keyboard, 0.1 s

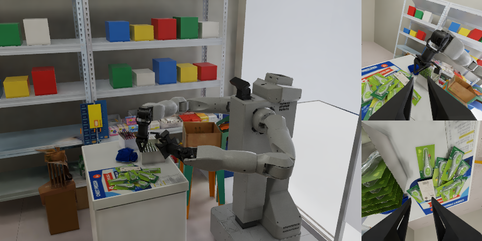R -223 780 1660, -9 99 -12, -2 -12 -99, 45. L -115 676 1515, -70 0 71, 66 -39 64, 29. Base. Camera 904, 0 34 94, 100 0 0

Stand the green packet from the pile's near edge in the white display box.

R> d7 f2 s7 i1 q2 x1 L> s1
